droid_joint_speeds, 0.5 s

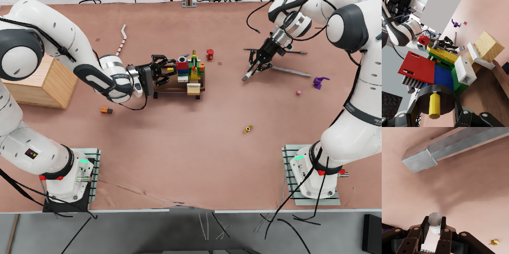R joints 13 35 -5 -110 43 110 24, 466 -311 43, -47 53 -71, -72 -69 -4, 22. L joints -30 17 -6 -144 -147 120 -128, 417 74 160, 39 -90 -22, -50 -1 -86, 56. Camera -225 8 1027, 37 -1 -93, -2 -100 0

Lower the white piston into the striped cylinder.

[0.01, -0.39, 0.09, -0.06, -0.04, -0.15, -0.33, 1.00, 0.00, 0.00, 0.00, 0.00, 0.00, 0.00, 0.00, 0.82]
